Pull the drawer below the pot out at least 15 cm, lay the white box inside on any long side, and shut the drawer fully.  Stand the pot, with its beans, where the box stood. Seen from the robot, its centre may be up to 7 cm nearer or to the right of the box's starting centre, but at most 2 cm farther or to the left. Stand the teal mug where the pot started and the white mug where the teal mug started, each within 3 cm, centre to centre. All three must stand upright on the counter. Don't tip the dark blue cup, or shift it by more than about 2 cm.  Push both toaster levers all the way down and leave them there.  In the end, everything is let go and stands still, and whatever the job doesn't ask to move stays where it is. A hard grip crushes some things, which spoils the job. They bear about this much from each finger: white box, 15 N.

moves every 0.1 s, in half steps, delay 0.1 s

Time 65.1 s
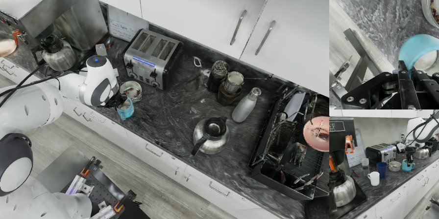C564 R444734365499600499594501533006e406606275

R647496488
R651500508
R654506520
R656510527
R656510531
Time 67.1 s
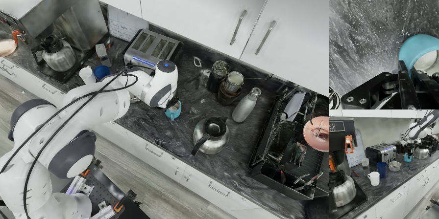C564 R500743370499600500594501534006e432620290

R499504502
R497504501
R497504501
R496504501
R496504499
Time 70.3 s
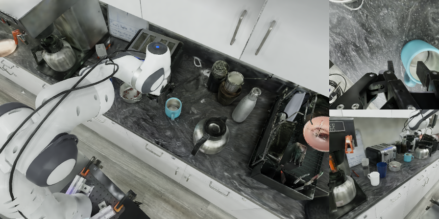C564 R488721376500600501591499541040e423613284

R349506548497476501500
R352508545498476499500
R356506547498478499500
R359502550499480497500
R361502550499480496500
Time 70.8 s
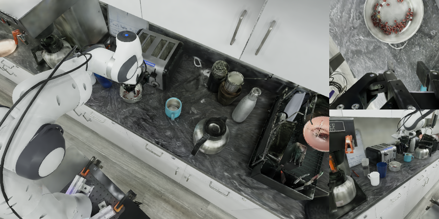C564 R460721387498600500582502558040e416611285

R363502551499480496500
R365502552499480496500
R366502552500480494500
R370504554500480494500
R372504556500478494500
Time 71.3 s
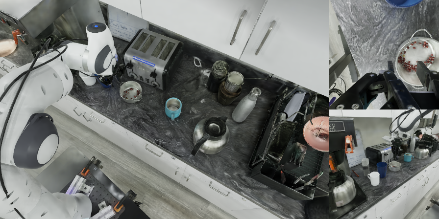C564 R431721397497600500572502570040e410611288

R373506563500478494500
R373508569500478494500
R372510573499478496500
R372510575497480495500
R377510573497480495500
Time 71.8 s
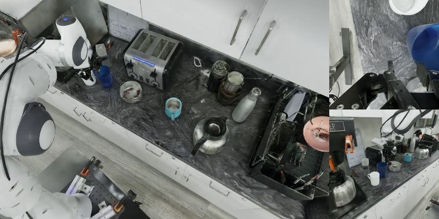C564 R405720406498600501558500581040e406613293

R383510573497482495500
R411510563499488497500
R438512553499492497500
R472512539
R493510527
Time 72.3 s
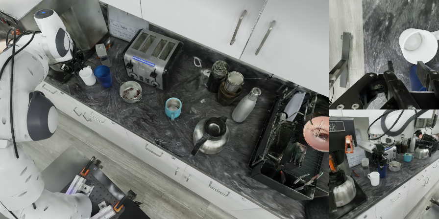C564 R386720414498600501549500587040e404617300

R504510520497502495500
R505508516497504495500
R504508514498504493500
R502508513500504494500
R500508513
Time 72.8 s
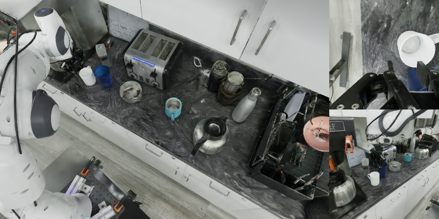C564 R387721415499600500549500587040e404619302

R499506508
R501504504
hold
hold
R503498499
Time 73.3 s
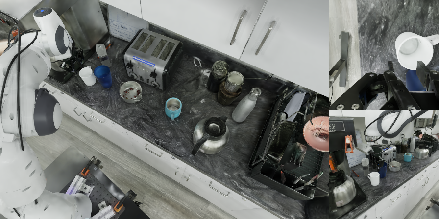C564 R386722417500600500551500586040e404620303

hold
hold
hold
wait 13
R501528498
R503556499
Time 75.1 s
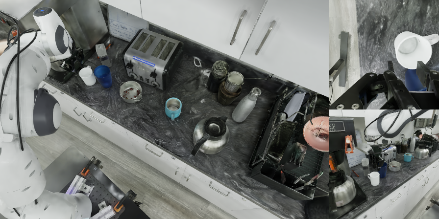C564 R387722417501600500551500586040e404620304

R502576501
R499590508
R497590514
R496588518
R494578517
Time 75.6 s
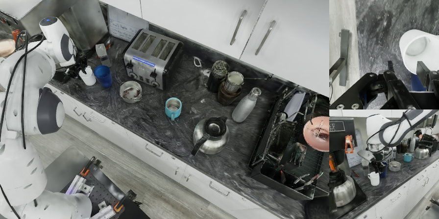C564 R388735415501600498550501587040e405622306

R494570519
R494548517504500501460
R494530517504500501460
R494516517504500501463
R494510519506500502474
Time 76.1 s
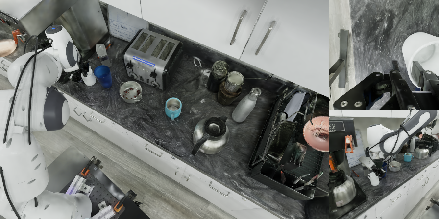C564 R388742415501600498550502587017e406625310

R494508519506500502483
R496510513504500501492
R497512509501500503494
R496512507501500503494
R496512505499500502494
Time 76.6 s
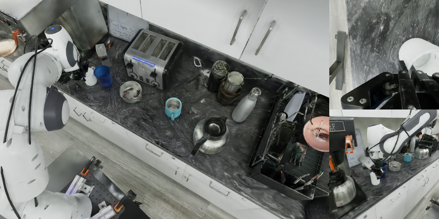C564 R387742416501600500550499587006e406625310

R496512505
R497512503
R497512503
R497512503
R497488503
R497462503
R497452503
R497440501
R497446497
R498454493
R497462489
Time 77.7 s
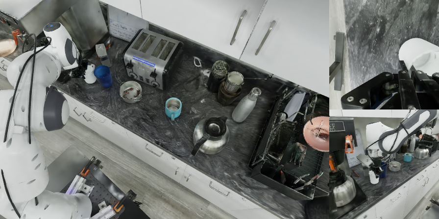C564 R387739418501600501550498587006e406625309

R498466487
R498468487
R498468487
R499470489
R501478492
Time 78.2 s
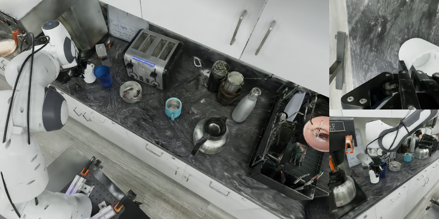C564 R387736417501600500551499586006e405624309

R502488494
hold
R501506498
R501508498
R498508499
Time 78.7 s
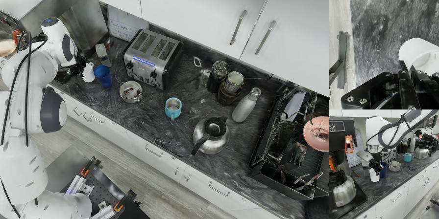C564 R387733417500600500550500587006e405623307

R498508499
R497506501
R499504504
R499502504
R499502504
R499502504
R499502504
R499502504
R498500506
R499500504
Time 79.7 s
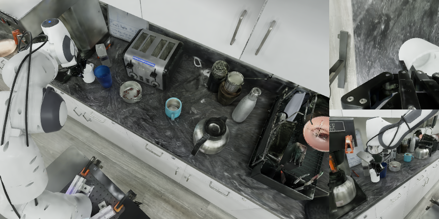C564 R387734416500600499550501587006e406623307

hold
hold
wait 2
R501500484500488500494
R503500465500476500494
R505500436500458500494
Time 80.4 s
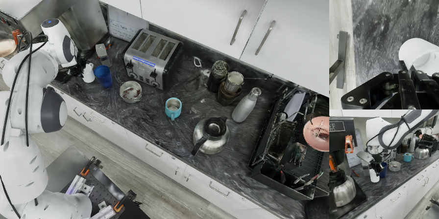C564 R386735416500600500546500589006e406622306

R511496411501444498494
R517490394501436496494
R520484384501432496494
R528482385501430496494
R536484387501430496494
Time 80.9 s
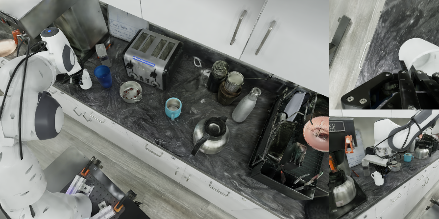C564 R387736403498600499508501600006e407617298

R549486398504430495494
R559488406504430495494
R570488416506430496494
R578488425506428496494
R587486434506428496494
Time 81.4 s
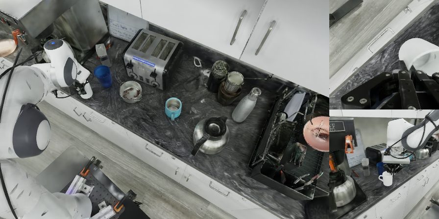C564 R396736389497600500464499593006e405610287

R591486442506428496494
R586488451505436497494
R578488456505442497494
R558504465505454497494
R545518473505464497494
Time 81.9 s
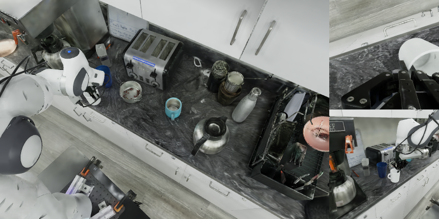C564 R411736381496600502430496572006e405607281

R525526481503478497494
R513528485501488496494
R506526494501494498494
R507522498
R510518501
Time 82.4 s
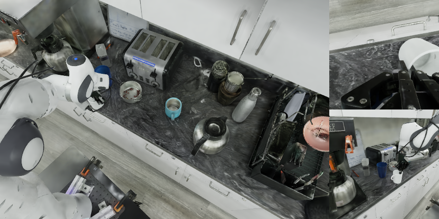C564 R413741379495600503425494566006e406607281

R513516500501496496494
R513510500500496494494
R511506499500496494494
R509506497
R509506497
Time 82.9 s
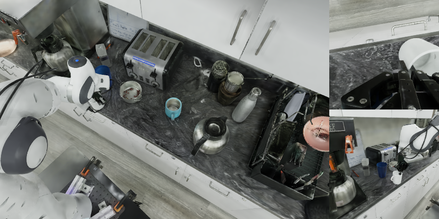C564 R413742379495600503424494565006e407608282

R509506497
R509504497
R508504496
R503504497
R501504496
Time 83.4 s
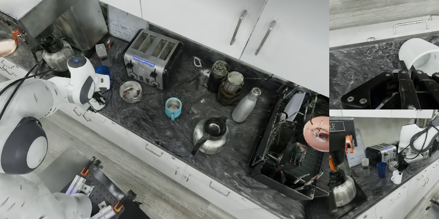C564 R414742379497600503423495563006e407608282

R501504496
R501504496
R501504496
R501504496498504499534
R501504496498504499534
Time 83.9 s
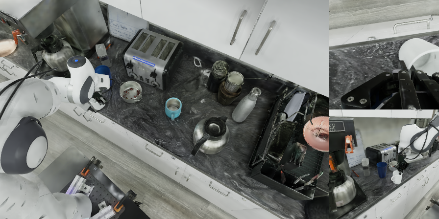C564 R414742379497600504423496563008e407608282

R501504496498504499532
R498502499500502500523
R496498501500502500514
R495496503500500500505
R497496503
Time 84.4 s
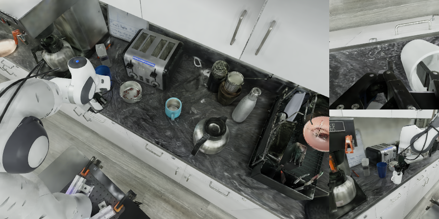C564 R415744379497600503424496564040e407608282

R499496502
R501496503
R501496503
R501496503
R501496503
R502496501
R502462501
R501428498
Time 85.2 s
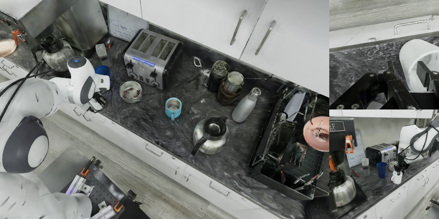C564 R415743379497600503423496564040e406608281

R504384501501504503500
R508352503503508503500
R525356521508524509460
R543374535513538513460
R559418551517550518463
